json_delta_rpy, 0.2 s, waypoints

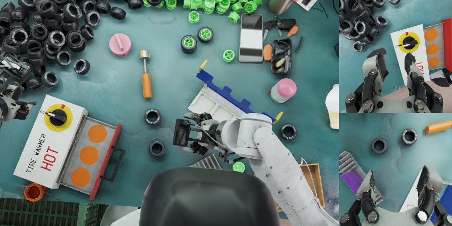R 319 -6 110, 9 65 -75, 100 -8 5, 86. L 359 421 225, 36 -22 -91, -50 -87 1, 33. Camera 167 31 1299, 17 1 -99, 7 -100 0

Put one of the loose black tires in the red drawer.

{"right": {"position": {"x": -12.4, "y": 23.2, "z": -11.8}, "rotation": {"roll": -0.9, "pitch": 1.0, "yaw": 7.3}, "grip": 0.68}, "left": {"position": {"x": 0.3, "y": 0.1, "z": 0.7}, "rotation": {"roll": 0.1, "pitch": 0.1, "yaw": -0.1}, "grip": 0.28}}
